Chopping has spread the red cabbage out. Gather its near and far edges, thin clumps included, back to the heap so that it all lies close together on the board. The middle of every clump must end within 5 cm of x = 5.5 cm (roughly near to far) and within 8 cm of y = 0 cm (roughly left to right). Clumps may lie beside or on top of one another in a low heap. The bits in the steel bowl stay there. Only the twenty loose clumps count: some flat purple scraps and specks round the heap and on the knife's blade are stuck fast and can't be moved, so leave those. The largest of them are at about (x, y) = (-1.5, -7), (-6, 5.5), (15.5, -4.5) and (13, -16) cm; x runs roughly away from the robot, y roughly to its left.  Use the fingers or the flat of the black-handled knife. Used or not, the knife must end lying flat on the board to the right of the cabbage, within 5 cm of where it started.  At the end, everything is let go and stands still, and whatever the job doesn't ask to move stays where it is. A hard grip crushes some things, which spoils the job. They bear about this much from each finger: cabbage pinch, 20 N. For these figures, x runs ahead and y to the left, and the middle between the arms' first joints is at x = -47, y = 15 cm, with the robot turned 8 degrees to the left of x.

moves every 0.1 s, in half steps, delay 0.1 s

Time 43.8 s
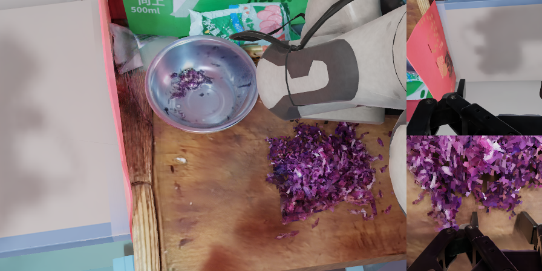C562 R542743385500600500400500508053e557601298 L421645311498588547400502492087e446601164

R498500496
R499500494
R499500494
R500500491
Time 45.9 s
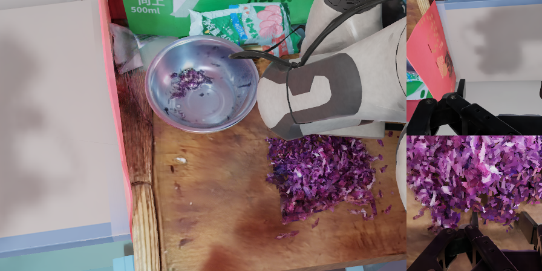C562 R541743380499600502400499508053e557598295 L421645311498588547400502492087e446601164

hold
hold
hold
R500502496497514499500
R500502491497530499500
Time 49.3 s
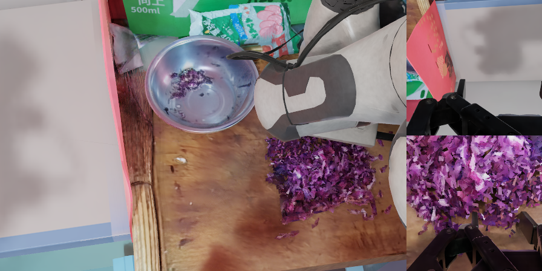C562 R541743378500600500402500520053e556598294 L421645311498588547400502492087e446601164

R500500504
R500500504
R500500504
R500500504
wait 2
R501500502500502500492
R501500502500502500492
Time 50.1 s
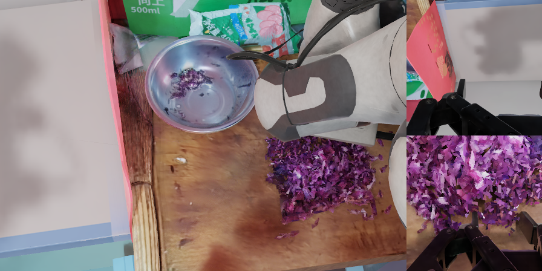C562 R541743379500600501402500520053e556598294 L421645311498588547400502492087e446601164

R500500500500502500494
hold
hold
hold
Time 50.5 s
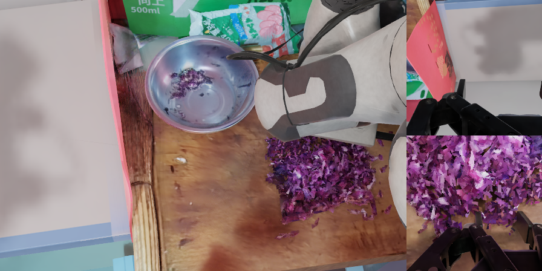C562 R541743379500600501402500521046e556598294 L421645311498588547400502492087e446601164

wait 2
R500502500500500500508
R500502500500500500508
R500502500500500500506
hold
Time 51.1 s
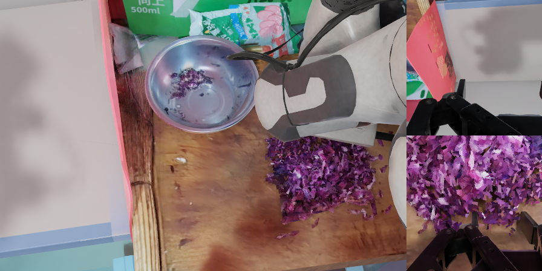C562 R541743379500600501402500521054e556598294 L421645311498588547400502492087e446601164

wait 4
R500498500500500500492
R500498500500500500492
R500498500500500500493
hold
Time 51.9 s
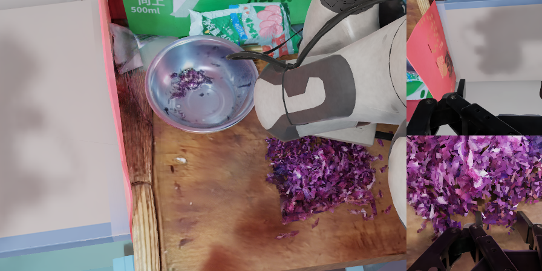C562 R541743379500600501402500521045e556598294 L421645311498588547400502492087e446601164

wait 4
R503490501
R504482503
R504462503
R504442503
R499432489
R498428474
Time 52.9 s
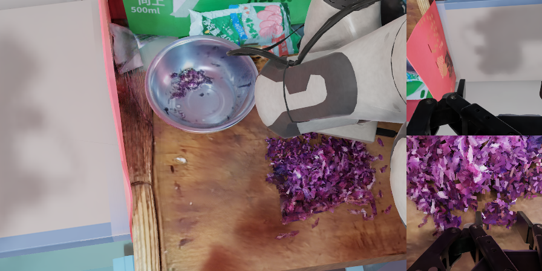C562 R541740380500600502402500521045e556597293 L421645311498588547400502492087e446601164

R496444455
R496462442
R493476436
R493482441
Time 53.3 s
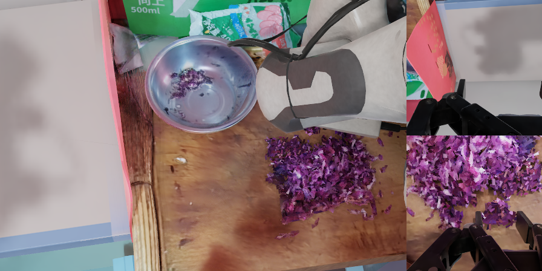C562 R541734378500600502402500522045e556593289 L421645311498588547400502492087e446601164

R495484453
R495488462
R496492470
R496496473
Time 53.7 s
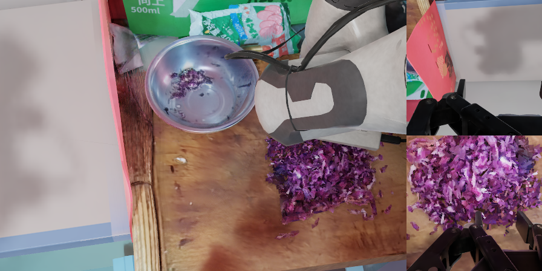C562 R540735373500600500402500522045e556591287 L421645311498588547400502492087e446601164

R496500479
R496502484
R496498488
R496496491
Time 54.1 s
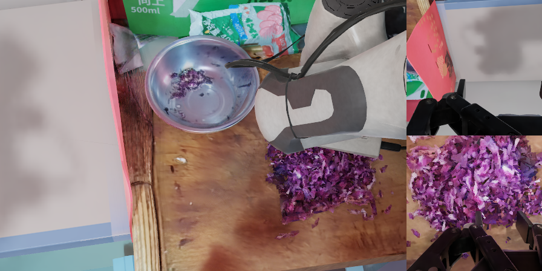C562 R540736371501600500402501522045e556591287 L421645311498588547400502492087e446601164

R495494494
R495494494
R496494496
R497492495
